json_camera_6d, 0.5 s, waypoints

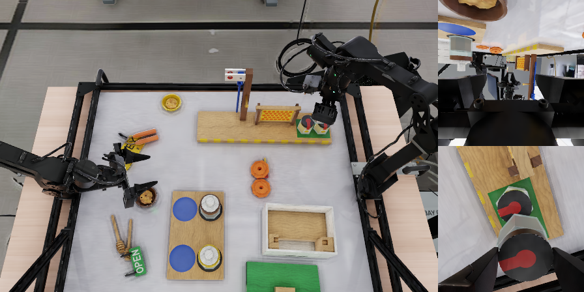R 311 -112 992, 0 43 90, 36 -84 40, 43. L -198 69 957, 90 -14 41, -34 -82 45, 80. Camera 1000, 1 -43 -90
{"right": {"position": [0.311, -0.112, 0.992], "rotation": [-0.932, -0.330, 0.152, 0.364, -0.842, 0.398], "gripper": 0.043}, "left": {"position": [-0.198, 0.069, 0.957], "rotation": [-0.276, 0.547, 0.790, -0.340, -0.825, 0.452], "gripper": 0.080}}

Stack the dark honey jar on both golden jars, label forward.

{"right": {"position": [0.310, -0.103, 1.012], "rotation": [-0.931, -0.330, 0.154, 0.364, -0.842, 0.399], "gripper": 0.033}, "left": {"position": [-0.198, 0.070, 0.957], "rotation": [-0.276, 0.547, 0.790, -0.339, -0.825, 0.452], "gripper": 0.080}}
